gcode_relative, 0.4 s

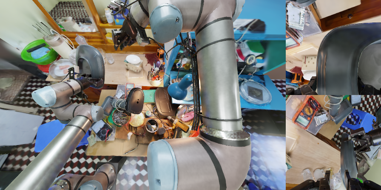R 707 131 498, 10 66 -74, -58 64 50, 30. L 652 325 311, 78 -21 -59, 32 94 10, 74. Camera 305 -13 790, 41 3 -91, 3 -100 -2

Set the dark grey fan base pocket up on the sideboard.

T1 G91 G1 X12.2 Y7.3 Z5.6 A0.1 B-6.6 C1.8 S29.8
T2 G91 G1 X8.6 Y10.3 Z-16.2 A6.5 B3.7 C-3.9 S33.4
